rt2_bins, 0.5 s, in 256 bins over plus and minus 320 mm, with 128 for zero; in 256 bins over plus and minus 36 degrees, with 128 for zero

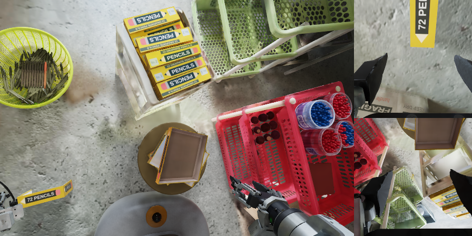R 331 -144 738, 30 -9 -95, 27 96 0, 68. L 219 559 266, 0 0 -100, -99 -16 0, 78. Camera 442 191 1253, 11 -29 -95, -3 -96 28

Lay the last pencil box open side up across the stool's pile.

0 128 128 128 128 128 128 67 126 127 101 128 128 128 38
